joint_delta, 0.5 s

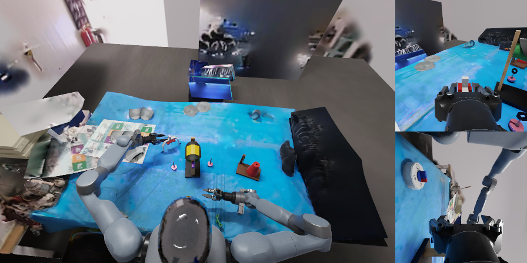R joints -5 20 -72 102 -57 30 50, 322 -63 171, 9 100 0, 0 0 100, 88. L joints -17 -40 65 -54 -73 -1 48, 710 234 172, 52 -74 -43, -82 -57 0, 40. Camera -56 -20 1242, 62 1 -79, 6 -100 3

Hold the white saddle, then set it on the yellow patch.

R500500500500500500500501 L511463499527497495490499
